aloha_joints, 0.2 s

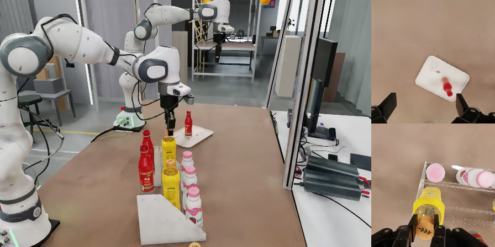R joints 22 6 20 -109 -2 114 18, 442 -142 305, 0 0 -100, 42 -91 0, 29. L joints 2 7 -3 -79 -1 83 -3, 574 525 493, -4 -4 -100, 4 -100 4, 88. Camera 712 -1128 778, -18 90 -39, 98 20 0
[0.032, 0.121, -0.048, -1.373, -0.026, 1.449, -0.046, 1.00, 0.376, 0.109, 0.345, -1.898, -0.038, 1.994, 0.317, 0.33]

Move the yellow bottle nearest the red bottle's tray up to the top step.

[0.032, 0.121, -0.048, -1.373, -0.026, 1.449, -0.046, 1.00, 0.373, 0.094, 0.345, -1.921, -0.032, 2.002, 0.312, 0.00]
